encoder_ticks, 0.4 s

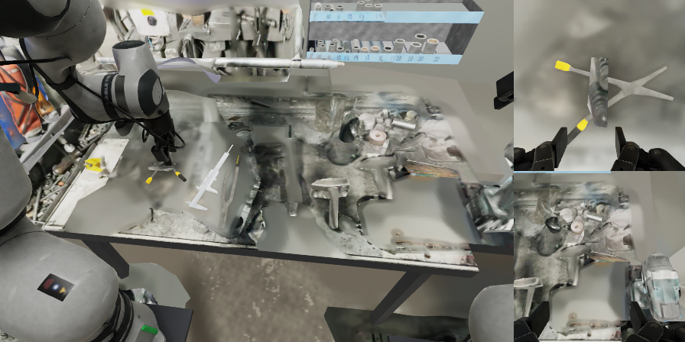R joints -1 -63 -8 -162 -5 128 -5, 355 -376 391, 48 1 -88, 0 -100 -1, 89. L joints -13 13 18 -140 -8 152 -84, 483 376 70, 0 1 -100, 100 9 0, 56. Camera -103 2 704, 65 12 -75, 13 -99 -4
2039,1330,1955,204,1994,3500,1992,89,1897,2192,2248,455,1957,3774,1088,56

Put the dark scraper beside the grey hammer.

2039,1330,1955,204,1994,3500,1992,89,1927,2201,2250,466,1939,3772,1140,55
